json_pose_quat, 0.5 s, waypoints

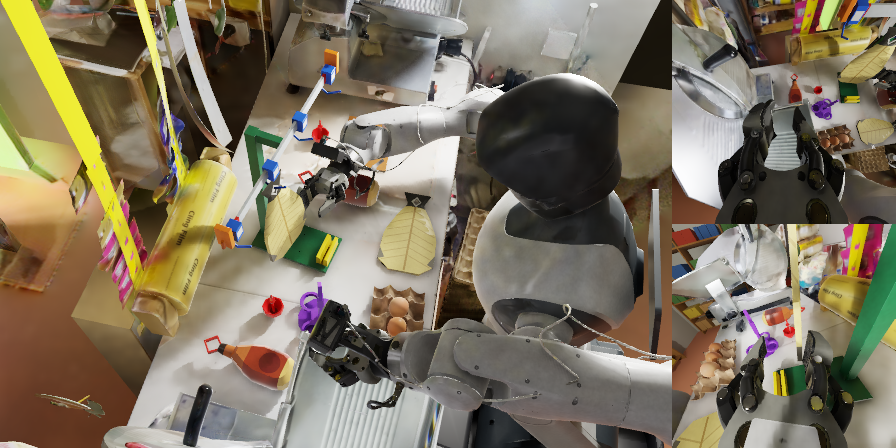R 501 -65 167, 28 96 0, 94 -27 -20, 55. L 352 343 409, 81 -10 -58, -12 -99 0, 23. Camera 239 700 1335, 14 -53 -84, -97 -26 1
{"right": {"position": [0.501, -0.065, 0.167], "rotation": [0.480, -0.603, -0.367, -0.521], "gripper": 0.055}, "left": {"position": [0.352, 0.343, 0.409], "rotation": [0.030, 0.887, -0.054, 0.458], "gripper": 0.023}}

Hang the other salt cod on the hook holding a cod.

{"right": {"position": [0.456, -0.090, 0.240], "rotation": [0.479, -0.604, -0.364, -0.523], "gripper": 0.060}, "left": {"gripper": 0.024}}
